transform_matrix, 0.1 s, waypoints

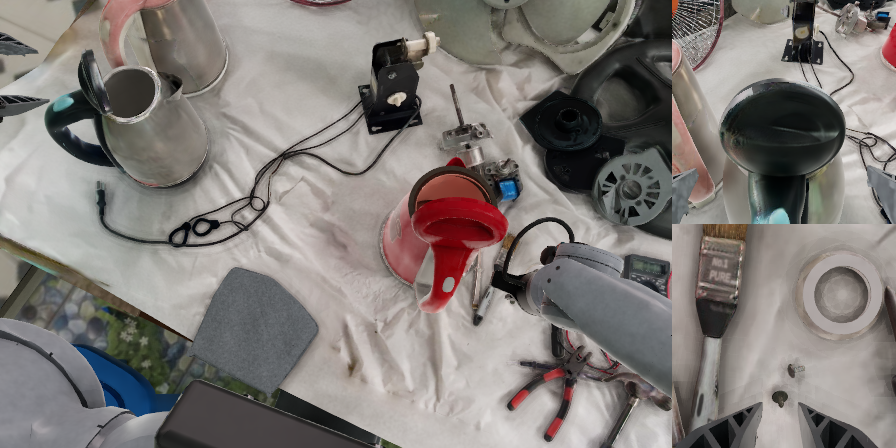R 362 -239 40, 14 0 -99, 0 -100 0, 16. L 355 529 299, 53 -60 -60, -76 -65 -2, 82. Camera 97 -5 942, 30 11 -95, 34 -94 0
right matrix: 0.990 -0.004 0.143 0.362 -0.004 -1.000 0.002 -0.239 0.143 -0.002 -0.990 0.040; gripper: 0.016
left matrix: 0.380 -0.756 0.533 0.355 -0.463 -0.654 -0.598 0.529 0.801 -0.019 -0.599 0.299; gripper: 0.082

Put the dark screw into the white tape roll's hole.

right matrix: 0.990 0.002 0.138 0.360 0.002 -1.000 -0.004 -0.239 0.138 0.004 -0.990 0.035; gripper: 0.017
left matrix: 0.382 -0.758 0.528 0.354 -0.466 -0.652 -0.599 0.529 0.798 -0.017 -0.602 0.299
